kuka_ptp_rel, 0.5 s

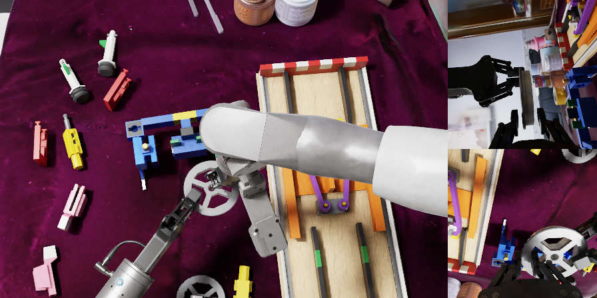R joints 107 14 -113 -93 -9 -39 59, 381 11 198, 8 3 -100, -47 88 -1, 14. L joints -40 60 109 -121 32 45 45, 348 73 190, 84 -54 5, 8 3 -100, 28. Camera 126 13 1113, 32 2 -95, 6 -100 0

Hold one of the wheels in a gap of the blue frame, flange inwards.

R: GRIP(0.0)
L: PTP_REL {A1 0.07, A2 -0.07, A3 -0.02, A4 0.00, A5 -0.09, A6 0.07, A7 0.14}
L: GRIP(0.0)
